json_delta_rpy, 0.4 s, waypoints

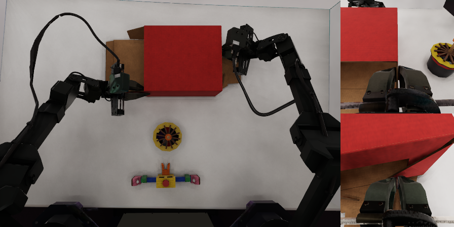R 553 -186 39, 12 66 -74, 98 -20 -1, 0. L 415 61 84, -1 -85 -53, -100 0 1, 3. Camera 298 -4 854, 7 -1 -100, -1 -100 1

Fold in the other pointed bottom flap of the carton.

{"right": {"position": {"x": 2.7, "y": 13.7, "z": 3.8}, "rotation": {"roll": 0.0, "pitch": -1.1, "yaw": 2.6}}, "left": {"position": {"x": 2.2, "y": 2.8, "z": -3.7}, "rotation": {"roll": 0.2, "pitch": -0.5, "yaw": 0.1}, "grip": 0.00}}
